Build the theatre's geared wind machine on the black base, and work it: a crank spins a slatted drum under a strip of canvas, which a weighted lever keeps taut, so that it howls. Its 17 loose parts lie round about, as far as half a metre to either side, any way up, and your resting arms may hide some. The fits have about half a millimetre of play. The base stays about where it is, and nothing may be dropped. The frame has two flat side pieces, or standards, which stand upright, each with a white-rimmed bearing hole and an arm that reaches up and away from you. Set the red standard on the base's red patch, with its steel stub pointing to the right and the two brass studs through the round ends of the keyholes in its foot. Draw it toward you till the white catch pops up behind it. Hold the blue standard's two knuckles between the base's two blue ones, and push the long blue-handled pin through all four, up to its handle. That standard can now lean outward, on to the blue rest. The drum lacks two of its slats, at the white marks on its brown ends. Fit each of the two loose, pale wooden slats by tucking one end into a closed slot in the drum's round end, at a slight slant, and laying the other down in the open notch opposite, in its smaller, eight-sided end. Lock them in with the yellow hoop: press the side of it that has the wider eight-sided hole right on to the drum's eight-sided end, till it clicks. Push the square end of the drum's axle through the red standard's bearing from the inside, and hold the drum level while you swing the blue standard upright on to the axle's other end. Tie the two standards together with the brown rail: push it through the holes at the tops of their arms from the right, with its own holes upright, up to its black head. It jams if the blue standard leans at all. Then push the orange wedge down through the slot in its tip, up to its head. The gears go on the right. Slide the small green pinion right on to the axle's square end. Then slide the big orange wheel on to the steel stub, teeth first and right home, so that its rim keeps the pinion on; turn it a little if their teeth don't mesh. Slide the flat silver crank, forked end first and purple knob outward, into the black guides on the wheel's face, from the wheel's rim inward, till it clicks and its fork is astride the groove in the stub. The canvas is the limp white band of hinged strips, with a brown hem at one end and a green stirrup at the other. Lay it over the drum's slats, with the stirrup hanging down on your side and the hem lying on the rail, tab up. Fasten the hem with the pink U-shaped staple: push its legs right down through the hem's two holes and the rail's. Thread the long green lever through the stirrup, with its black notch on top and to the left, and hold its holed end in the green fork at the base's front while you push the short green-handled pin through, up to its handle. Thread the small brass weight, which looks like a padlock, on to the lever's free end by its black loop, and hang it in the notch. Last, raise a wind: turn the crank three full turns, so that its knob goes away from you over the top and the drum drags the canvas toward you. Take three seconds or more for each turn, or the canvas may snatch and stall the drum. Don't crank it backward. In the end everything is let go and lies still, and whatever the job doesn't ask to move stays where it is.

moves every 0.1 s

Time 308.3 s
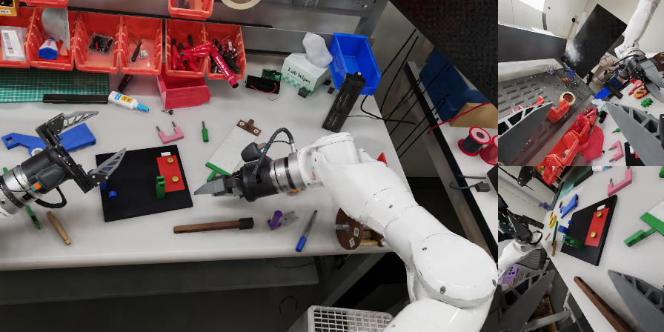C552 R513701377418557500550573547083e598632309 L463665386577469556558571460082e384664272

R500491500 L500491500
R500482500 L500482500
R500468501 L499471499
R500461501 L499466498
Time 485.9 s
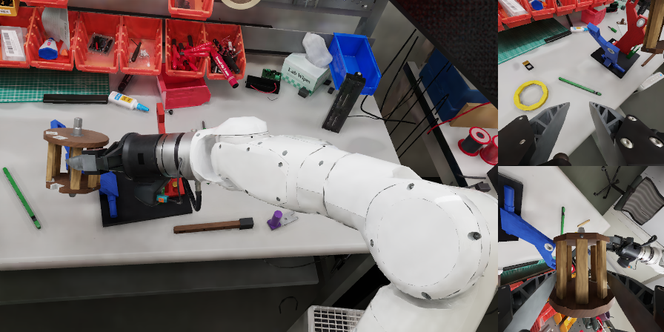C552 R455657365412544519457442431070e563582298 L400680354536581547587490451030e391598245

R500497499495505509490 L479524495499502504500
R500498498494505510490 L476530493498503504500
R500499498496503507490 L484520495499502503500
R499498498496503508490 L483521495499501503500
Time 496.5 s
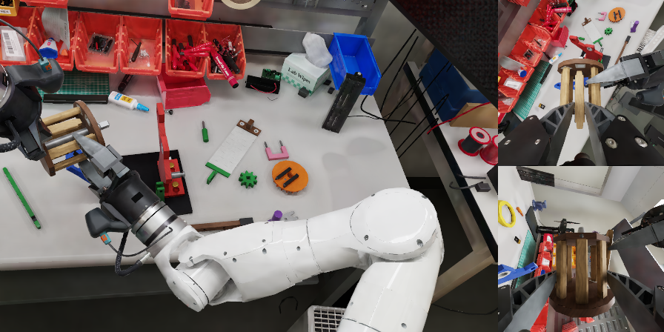C552 R455649365422476558516403481070e576622321 L445638358513591539560524424014e426571250

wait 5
L502500502499502500490
L504500504498503500490
L502499504
L500499502
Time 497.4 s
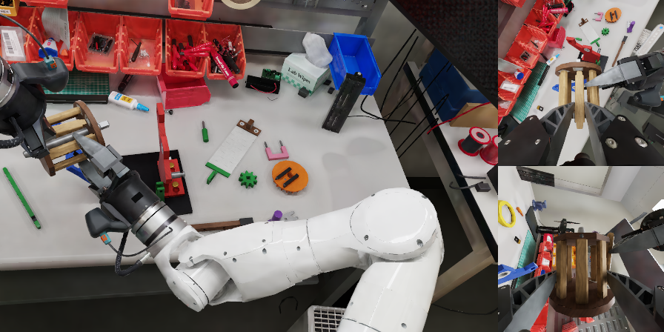C552 R455649365422476558516403481070e576622321 L447638358514592537558523422014e426570252

hold
hold
L500499502
L501499503
L501499502
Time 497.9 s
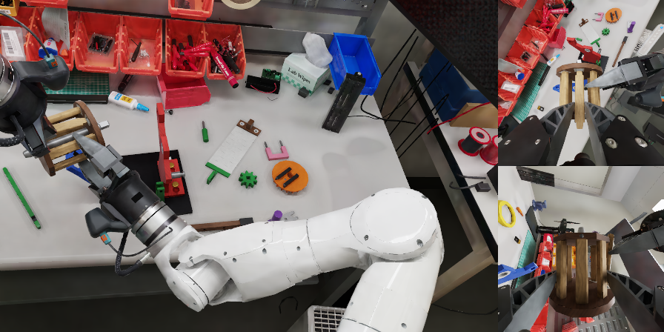C552 R455649365422476558516403481070e576622321 L447638359514592537558523422014e427570253

hold
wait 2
L502500501501500499490
L503501501
L503501500
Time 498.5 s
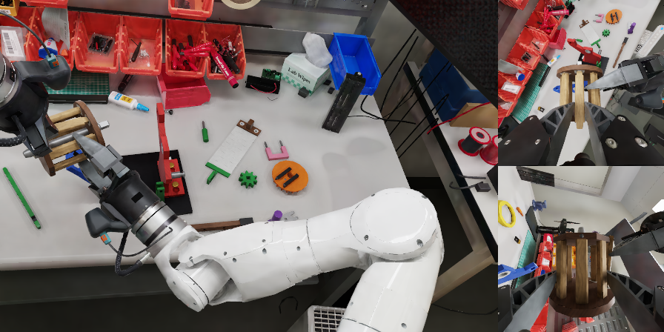C552 R455649365422476558516403481070e576622321 L447638359514591538558523422014e427570253

L502500501
L502500501
L502500502
L502500502
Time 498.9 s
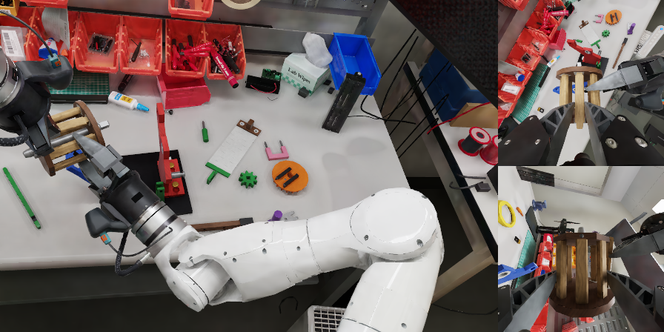C552 R455649365422476558516403481070e576622321 L448638360514591538558523422014e427570253

L503500502
L503500501
L503499501
L503499501
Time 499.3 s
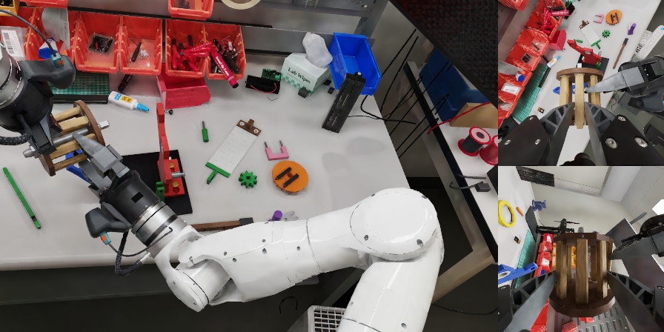C552 R455649365422476558516403481070e576622321 L448638360514591538558524422014e427570253

L504499501e507498501
L503500501e506498500
L500500500
hold
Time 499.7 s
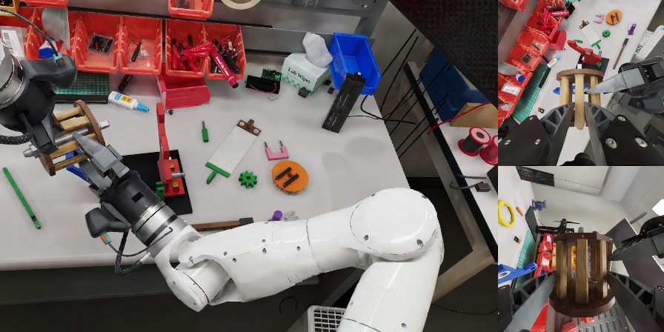C552 R455649365422476558516403481070e576622321 L449638361514591538558524422014e428570253

hold
hold
L501501500501500499490
L501501500502500497490
L501502501503501496490
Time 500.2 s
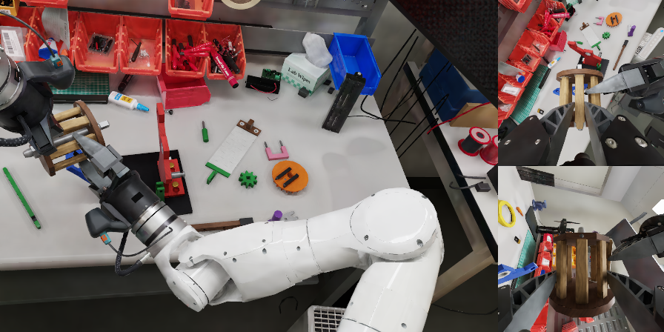C552 R455649365422476558516403481070e576622321 L449638361516590540559524423014e427570252

L501502501503501496490
L501501500503501496490
L500501500503501497490
L500501500503501497490
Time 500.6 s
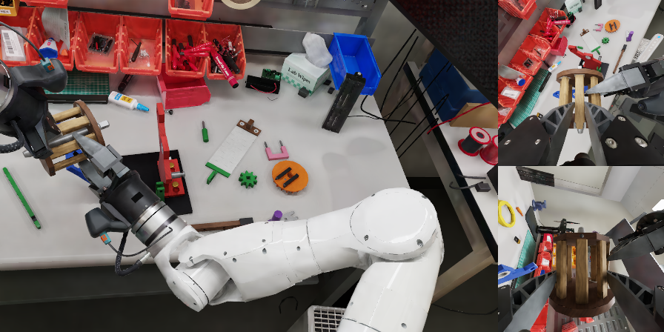C552 R455649365422476558516403481070e576622321 L449639361521588543559524423014e423572250

L500502500503501497490
L500502500502500496490
L500502500502500496490
L500502500502501497490
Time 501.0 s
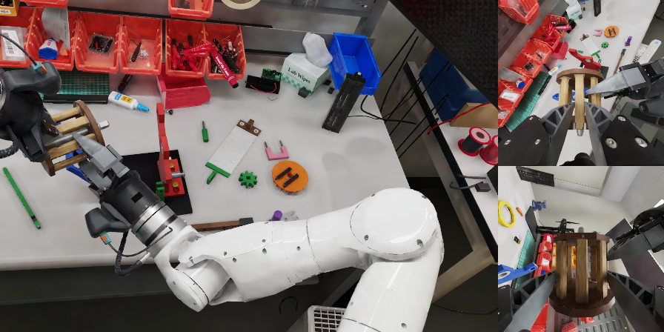C552 R455649365422476558516403481070e576622321 L449640361525585545559524423014e420573248

L500502500503501497490
hold
hold
hold
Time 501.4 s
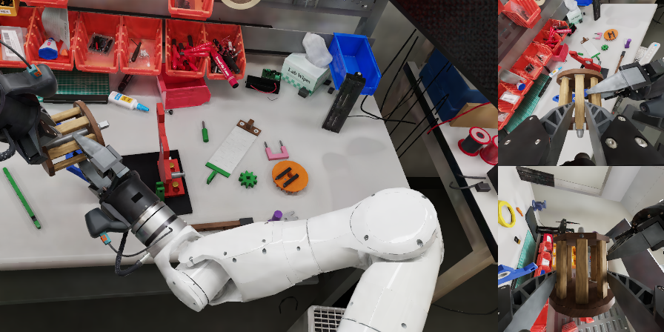C552 R455649365422476558516403481070e576622321 L448640361527584547559524423014e418574247

hold
L500500500500500500514
L500500500500500500507
L500500500500500500505
hold
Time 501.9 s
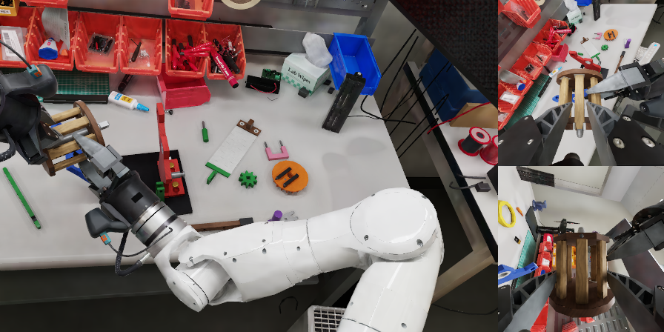C552 R455649365422476558516403481070e576622321 L449640361527584547559524423022e418574247

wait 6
L498496498
L497492495
L494487493
L492484492
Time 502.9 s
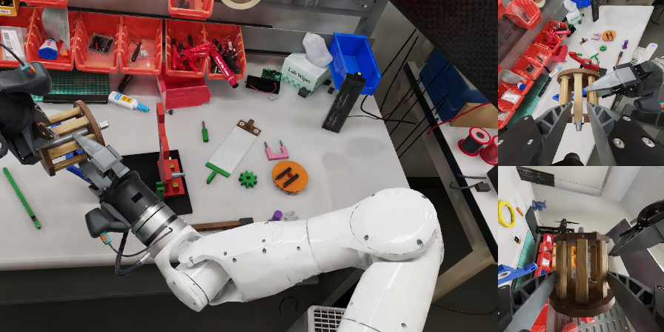C552 R455649365422476558516403481070e576622321 L448637358528584547559524423022e418575245

L485486492499499501500
L479489492498499502500
L471499495496498502500
L466507497495497502500
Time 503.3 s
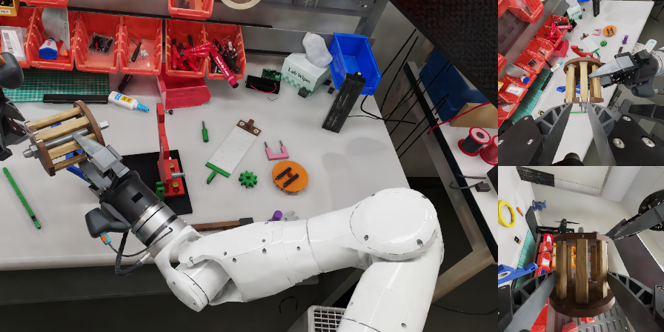C552 R455649365422476558516403481070e576622321 L438634355525586543559522422022e418575244

L478507499497498501500
L480511502497499502500
L475518503495499503500
L471523504494497502500
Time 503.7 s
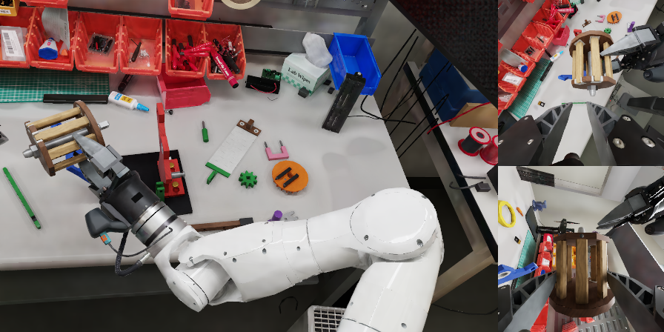C552 R455649365422476558516403481070e576622321 L429640356521590539560519422022e416575248

L473524505494497502505
L475526506494498503505
L475527507494498503500
L485516505496499501500
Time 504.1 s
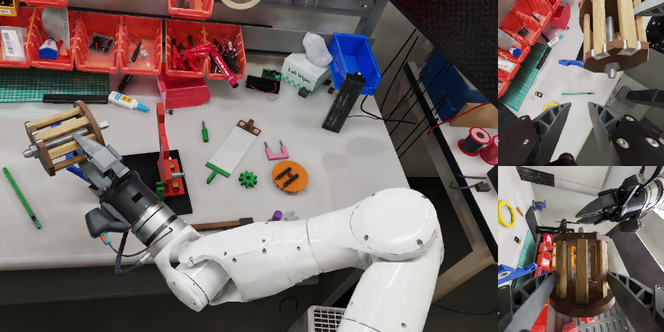C552 R455649365422476558516403481070e576622321 L419650358517593532562515423026e415575256

L485517506497499501500
L482523508496498502500
L478530508494498503500
L486518505497499502500
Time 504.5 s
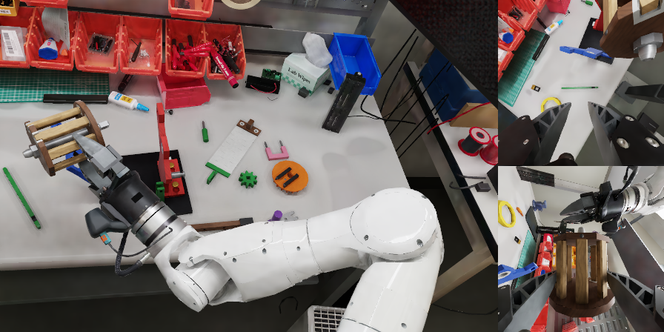C552 R455649365422476558516403481070e576622321 L413659361514595527563512423026e414577264

L486518506497499502505
L483524509496498502505
L480531510494498502500
L488518506497499502500
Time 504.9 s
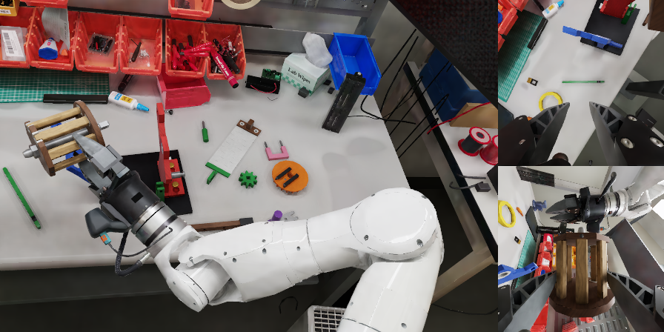C552 R455649365422476558516403481070e576622321 L407668364511597521564509424030e412579272

R495500501500500501490 L488517506497499502500
R491500503499499502490 L484524509496499502500
R488500504498498503490 L481531510495498502500
R493499503 L488518507497499502500
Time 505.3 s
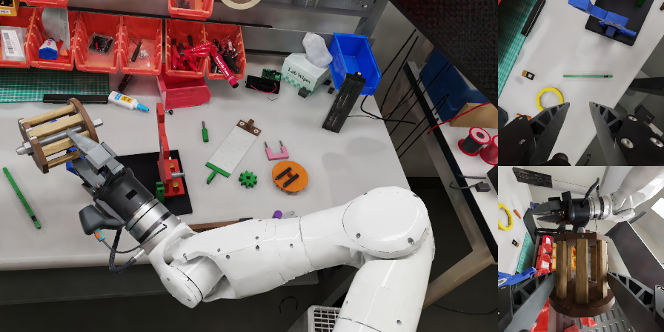C552 R452649366422475557518403482070e574624322 L401678366509598516565507425030e412583281

R490500503499499503490 L488517507497499502500
R486500504499498504490 L484523509496499502500
R483501504498497505490 L480530509494499503500
R489500503499499503490 L488518507497499502500
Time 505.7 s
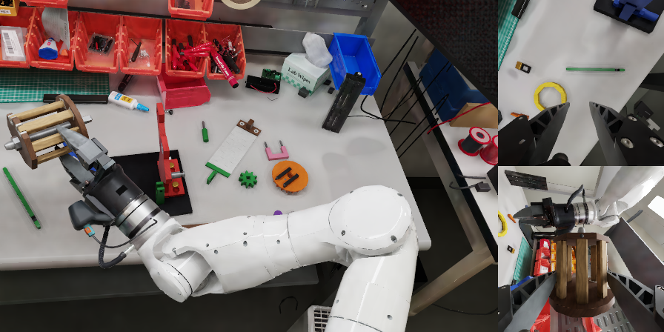C552 R447649368422472555524404485070e570627324 L395687369505599510566504425030e411588290

R489500503498499503490 L488517507497499502500
R485499504498498504490 L483522510496499502500
R483499505498498505490 L480529509495499502500e497525525
R489500503499498503490 L487517507
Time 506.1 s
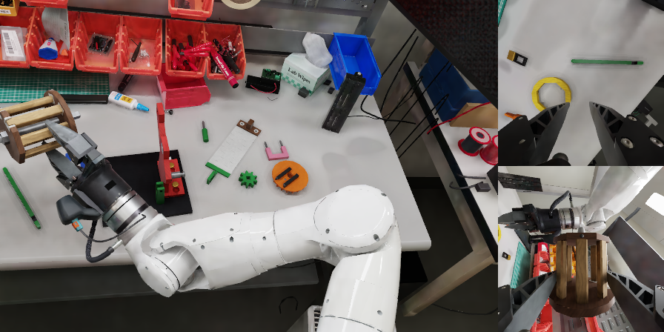C552 R442649369422469554529405488070e566630326 L388696372503600505567502426030e411595298

R492500502499499502490 L490514505498499501500
R492499503499499503490 L489514506
R491500502499499503490 L489515505498499501500
R493500502499499502490 L491511505498499501500
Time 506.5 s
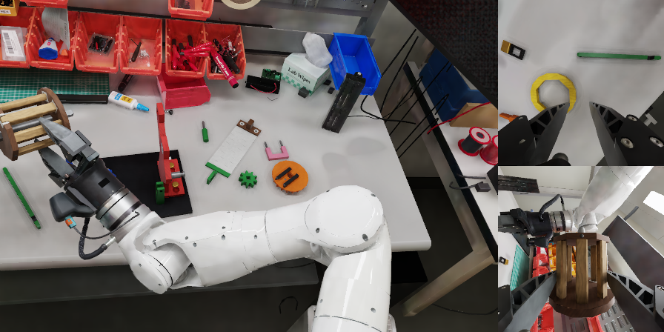C552 R439650370422468553532406489070e563632327 L384702374502600502568500427030e410600302

R495499501 L494508504
R497499501 L496506504
L496505503499500501500
L496506502
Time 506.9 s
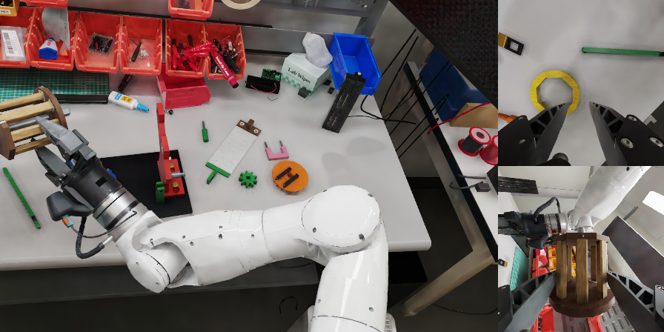C552 R438649370422467553532406490070e562633327 L382704375501600501569500427030e411604305

L496505503
L497505503
L497505503
L498503502
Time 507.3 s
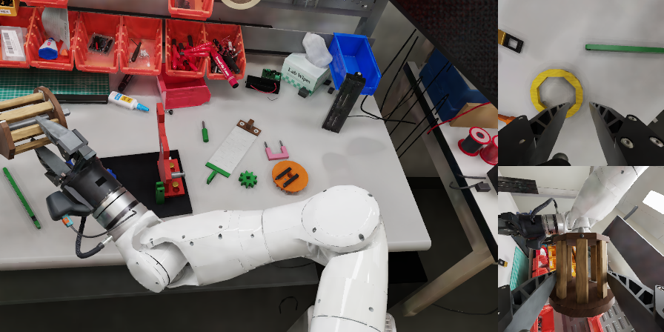C552 R438649370422467553533406490070e562633327 L380706376500600500569500427030e411606307

hold
hold
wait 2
L501506501499500500500
L501511501
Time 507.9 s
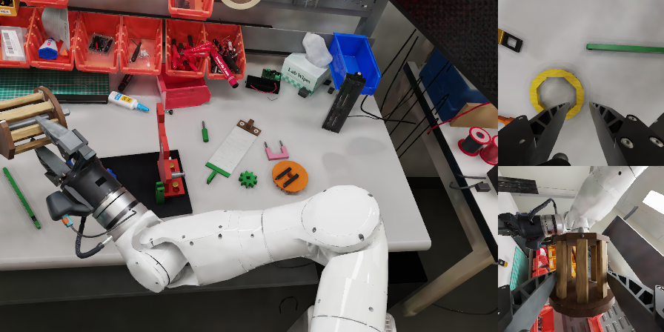C552 R438649370422467553533406490070e562633327 L380708376500600500569500428030e411607307

L501508501
L501506502499501500500
L501507502
L501509500
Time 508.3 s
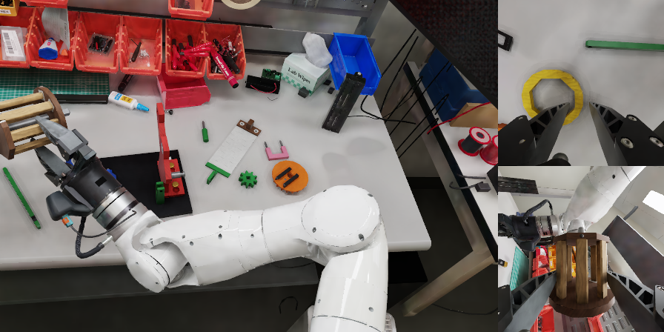C552 R438649370422467553533406490070e562633327 L381711376501600498568498427030e411610309

L500507501
L501507500
L501508500
L500507500
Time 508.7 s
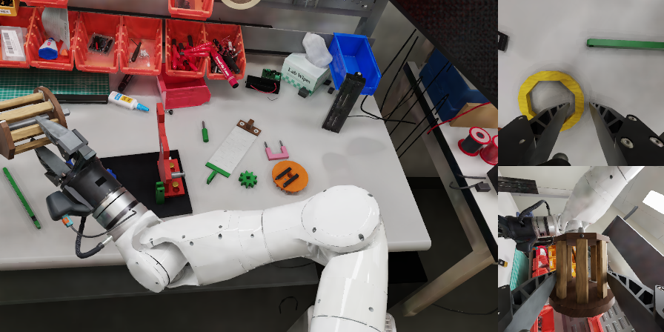C552 R438649370422467553533406490070e562633327 L381714376500600499568499427030e411611309

L500505499
hold
hold
hold
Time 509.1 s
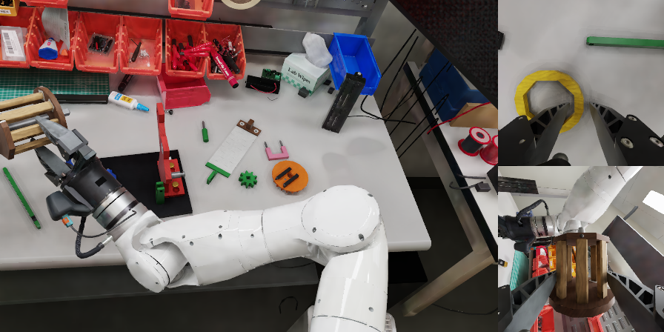C552 R438649370422467553533406490070e562633327 L381715376500600499568499427030e411611310

L500500500500500500470
L500500500500500500470
L500500500500500500483
L501500500500500500488
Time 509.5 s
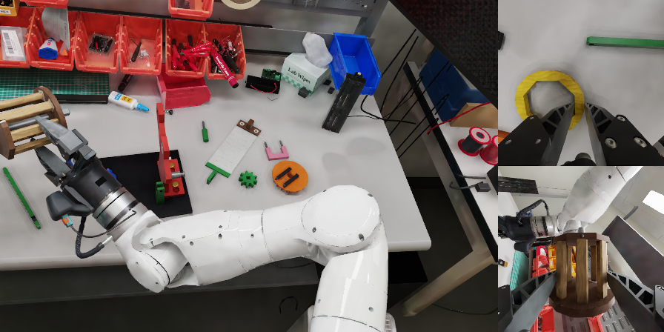C552 R438649370422467553533406490070e562633327 L381715376500600499568499427014e411611309

L500500500500500500488
L500500500500500500488
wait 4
L500495500
L500490500
L502482498501499498490
L504478495502499497490
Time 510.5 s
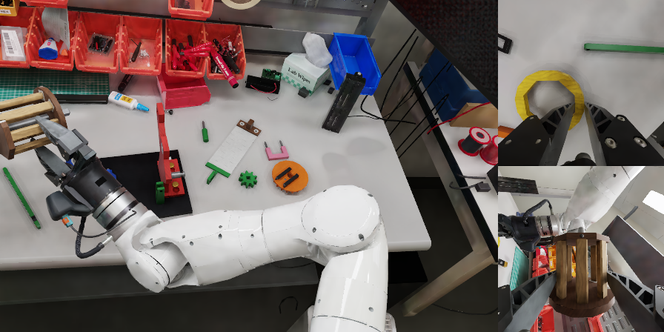C552 R438649370422467553533406490070e562633327 L382710376503600500568498427014e410608307

L507472491503498495490
L509470488504497493490
L512469485506496489490
L514470483507495486490
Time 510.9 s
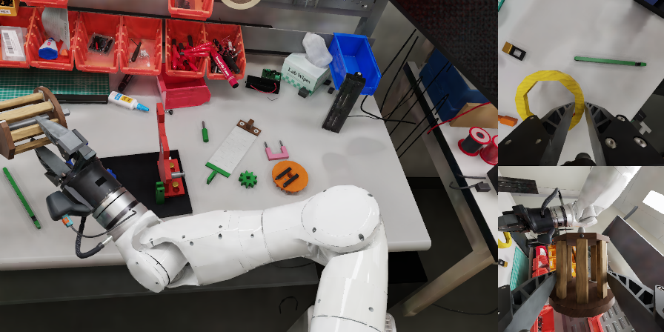C552 R438649370422467553533406490070e562633327 L386697371515599508571494430014e405600296

L514471481508495485490
L513471482509495485490
L513472481509494484490
L513472481509494484490
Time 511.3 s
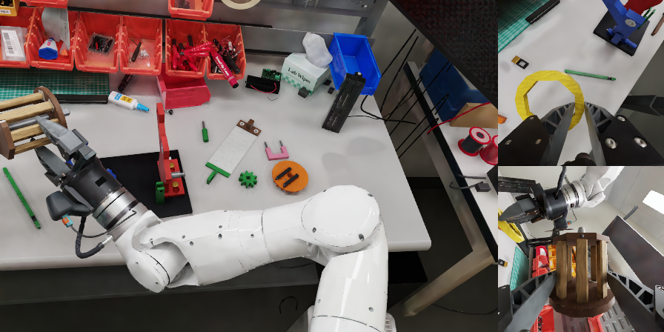C552 R438649370422467553533406490070e562633327 L392685364535591522574487434014e396596278

L512472480508495484490
L512472481508495484490
L511472481509494484490
L512472481509494484490
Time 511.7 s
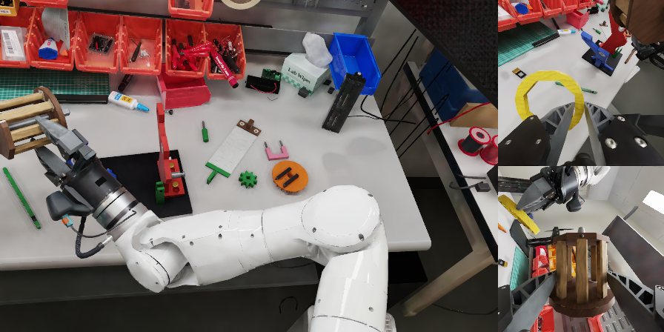C552 R438649370422467553533406490070e562633327 L397673357552577536575478438014e391598260

L513473482508495484490
L514473483508495484490
L515474484509495484490
L516474485509494484490
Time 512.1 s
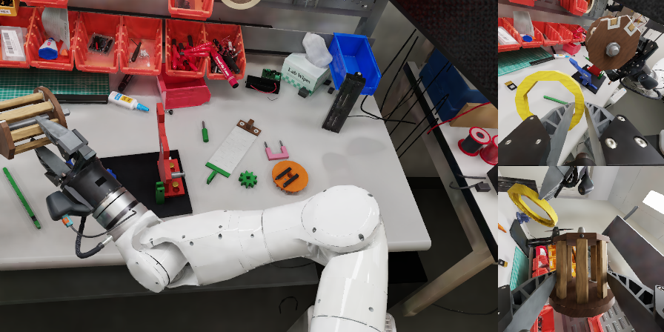C552 R438649370422467553533406490070e562633327 L403661351565557550573468440014e390600245

L518474487508494484490
L519474489508495485490
L523475492508495486490e505506471
L526475494508494485490e506506472
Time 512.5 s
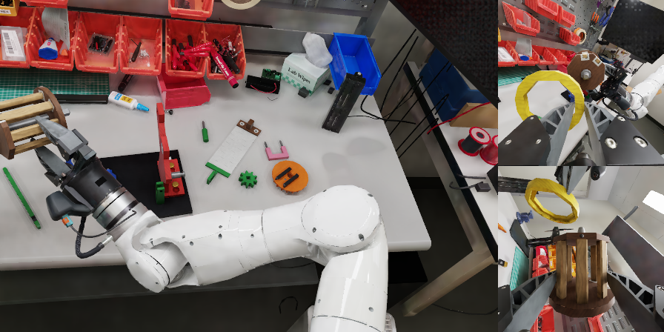C552 R438649370422467553533406490070e562633327 L412649348571535561570460441014e392601234

L530478498507496487490
L530482501505497489490
L525487503503498493490
L517494503502499497490
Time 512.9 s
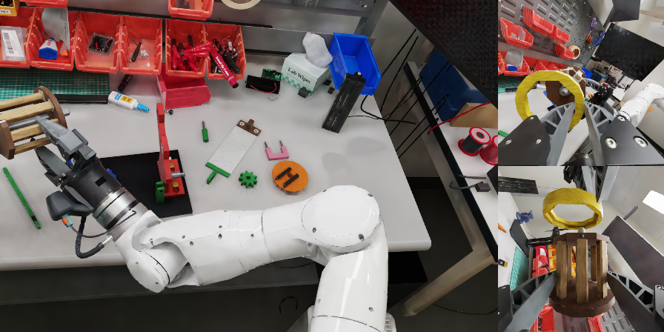C552 R438649370422467553533406490070e562633327 L423643349572521566567454441014e394602228

L511496503501499498490
L509496503
L507497502501499499490
L506498502
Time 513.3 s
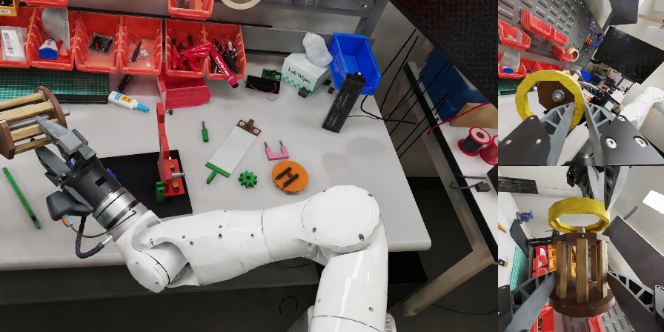C552 R438649370422467553533406490070e562633327 L426641350572518567566454441014e394602228

L505500503
L505500504
L506500504
L504500502
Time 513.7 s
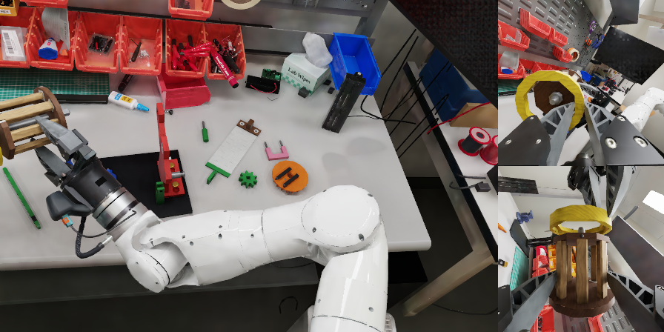C552 R438649370422467553533406490070e562633327 L428641351572518567567454441014e394602228

hold
hold
hold
L501501501
L503501503
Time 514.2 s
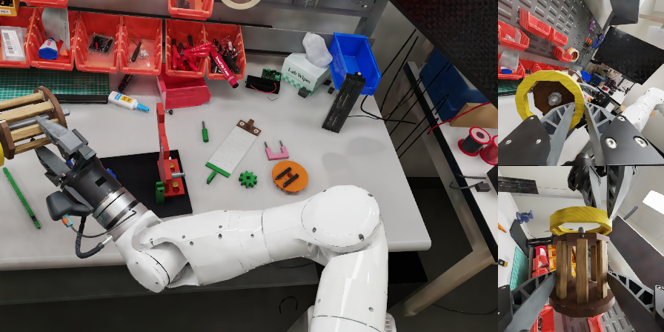C552 R438649370422467553533406490070e562633327 L429641352572518567567454441014e394602228

L504501503
L504500503500501500490
L502500502
hold
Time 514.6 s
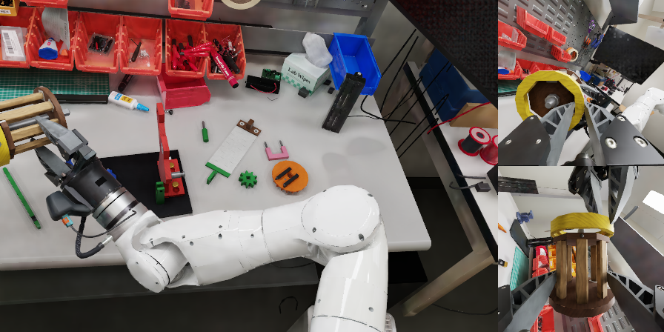C552 R438649370422467553533406490070e562633327 L430641352573518567566454441014e393603229

hold
hold
L500501502
L501501503
L502501502
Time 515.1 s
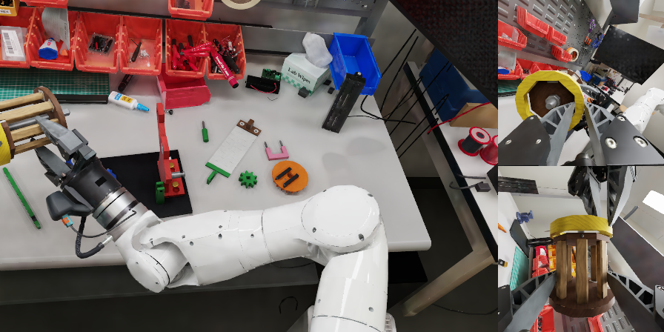C552 R438649370422467553533406490070e562633327 L430641353572518567566454441014e392603230

L502500502
L503500502
L503500501
L504501502
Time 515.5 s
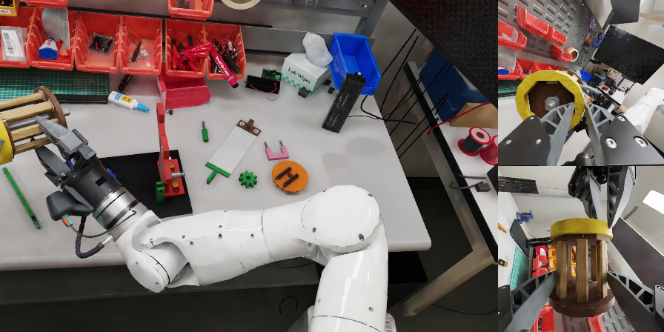C552 R438649371422467553533406490070e562633327 L431642354572518567566454441014e392603230

L505501502
L504501502
L504500502
L504500501
